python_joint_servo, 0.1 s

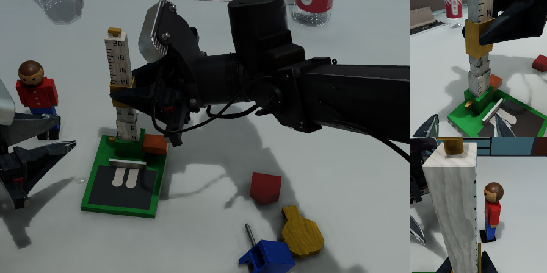R joints 30 132 94 13 -54 -24, 437 104 131, 5 97 -25, 100 -4 1, 19. L joints 3 106 33 55 54 17, 390 183 94, 59 -78 -21, -79 -61 1, 44. Camera -31 -29 623, 63 5 -77, 7 -100 0
right.servo_j([0.528, 2.297, 1.634, 0.220, -0.947, -0.422])
right.gripper.move(0.019)
left.servo_j([0.045, 1.855, 0.570, 0.961, 0.937, 0.295])
left.gripper.move(0.044)

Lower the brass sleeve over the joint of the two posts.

right.servo_j([0.530, 2.294, 1.624, 0.210, -0.946, -0.417])
right.gripper.move(0.000)
left.gripper.move(0.045)
